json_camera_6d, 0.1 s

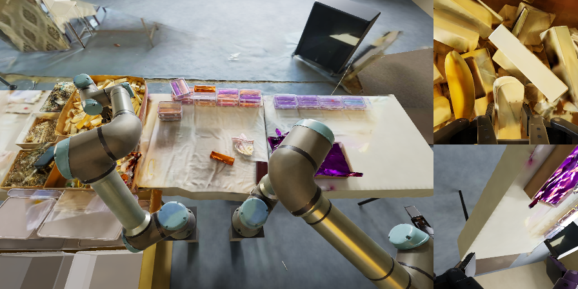R 735 271 705, 46 -22 86, -52 -85 5, 87. L -618 -132 1134, -1 51 86, 13 85 -51, 38. Camera 1050, 1 -51 -86
{"right": {"position": [0.735, 0.271, 0.705], "rotation": [-0.724, 0.468, 0.507, -0.516, -0.855, 0.053], "gripper": 0.087}, "left": {"position": [-0.618, -0.132, 1.134], "rotation": [0.992, -0.101, 0.076, 0.125, 0.854, -0.505], "gripper": 0.038}}

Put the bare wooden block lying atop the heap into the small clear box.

{"right": {"position": [0.735, 0.271, 0.705], "rotation": [-0.724, 0.468, 0.507, -0.515, -0.855, 0.053], "gripper": 0.087}, "left": {"position": [-0.617, -0.141, 1.119], "rotation": [0.992, -0.100, 0.077, 0.125, 0.855, -0.503], "gripper": 0.000}}
